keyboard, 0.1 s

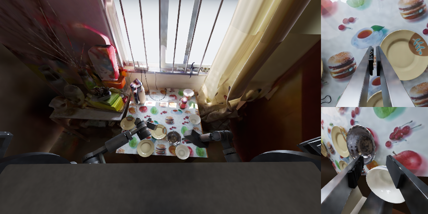R 203 874 302, -44 87 21, 79 49 -37, 40. L -90 894 453, 16 91 39, 92 0 -40, 4. Base. Camera 976, 0 81 59, 100 0 0

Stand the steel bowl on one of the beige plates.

R> a10 f21 w7
